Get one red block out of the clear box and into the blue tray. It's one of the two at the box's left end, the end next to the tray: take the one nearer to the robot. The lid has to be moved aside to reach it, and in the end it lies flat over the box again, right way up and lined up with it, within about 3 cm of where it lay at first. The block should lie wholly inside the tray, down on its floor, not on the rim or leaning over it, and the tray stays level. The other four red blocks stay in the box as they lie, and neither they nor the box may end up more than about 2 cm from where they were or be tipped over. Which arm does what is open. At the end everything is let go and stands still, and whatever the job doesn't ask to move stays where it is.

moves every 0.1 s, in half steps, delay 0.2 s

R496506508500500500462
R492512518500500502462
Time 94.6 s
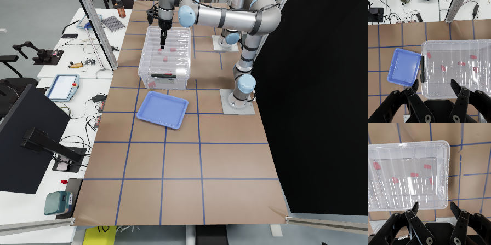C561 R485670589506600499507501600088 L473662480483599503504498600087

R483530544500498504462
R473548568500496504490
R463572592502494506476
R457590611502494508491
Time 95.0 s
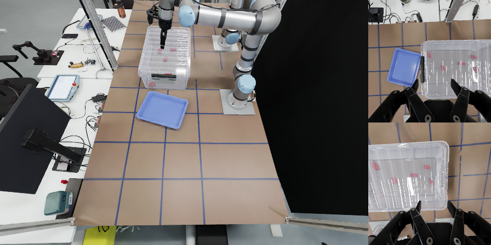C561 R484672591505600499507501600067 L473662480483599503504498600087

R457612609502494508500
R461628603502496508500
R471628578502496506500
R481624556
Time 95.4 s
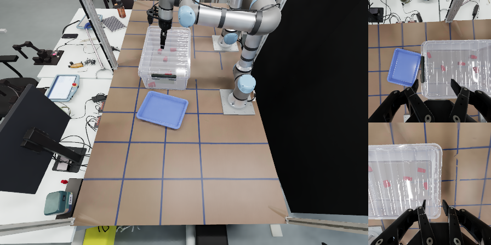C561 R478684604502600499505500600050 L473662480483599503504498600087

R488600536
R494578520
R498552512
R498530506
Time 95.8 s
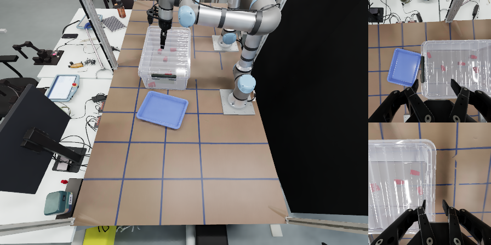C561 R476697610500600500503500600050 L473662480483599503504498600087

R500518504
R500508502
R500506502
hold
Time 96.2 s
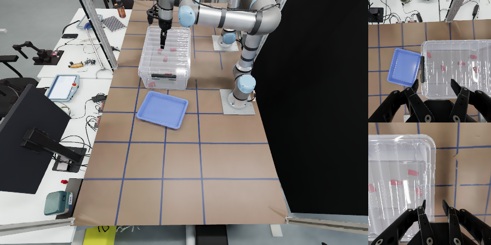C561 R476701611500600500503500600050 L473662480483599503504498600087

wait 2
R500514500
R500526498
R500544496
R500558494
R500558494
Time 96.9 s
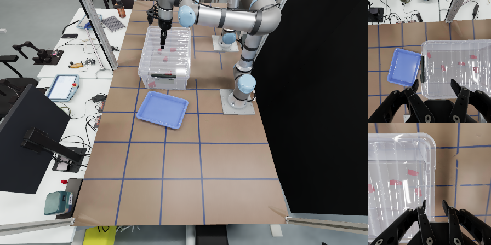C561 R476702611500600500503500600050 L473662480483599503504498600087

R500552494
R500538496
R500524496
R500512498
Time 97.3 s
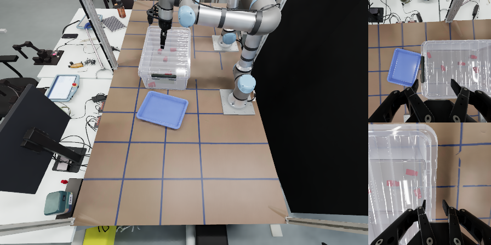C561 R476709611500600500503500600050 L473662480483599503504498600087

R500506498
hold
hold
hold
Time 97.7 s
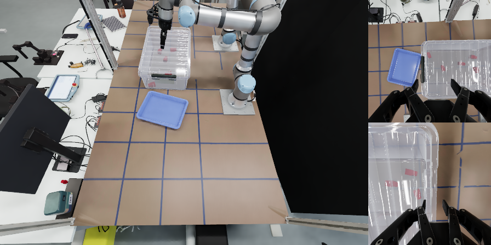C561 R476711610500600500503500600050 L473662480483599503504498600087

R502500498500500500460
R502500498500500500460
R500500500500500500460
R500498500
R500498500500500500463
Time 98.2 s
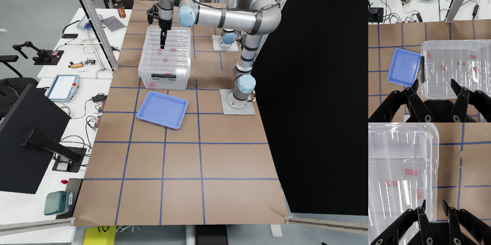C561 R476711610500600500503500600043 L473662480483599503504498600087

R500498500500500500478
R500498500500500500485
R500498500500500500485
R500492500500500500485
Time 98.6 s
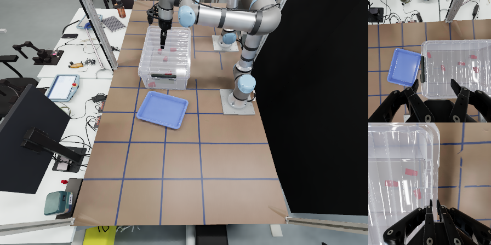C561 R476711610500600500503500600015 L473662480483599503504498600087

R500488500
R500480500
R498474502
R498476502
R498480502
R498486502
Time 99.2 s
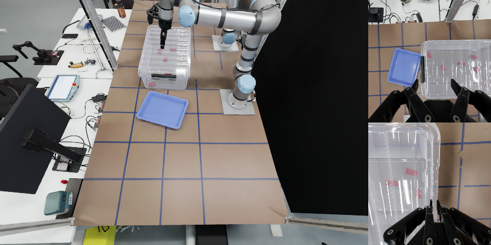C561 R476710610501600500503500600015 L473662480483599503504498600087

R498490500
R498492500
R500496500
hold
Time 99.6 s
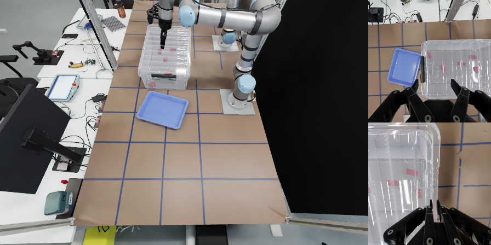C561 R476708610501600500503500600014 L473662480483599503504498600087

hold
hold
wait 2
R500502510 L500500500500500500476
R500500520 L500500500500500500476
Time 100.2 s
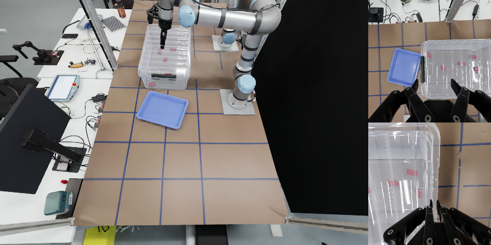C561 R476708610500600500503500600014 L473662480483599503504498600087

R501500550 L500500500500500500476
R501500576
R503500612 L500500500500500500488
R506500638
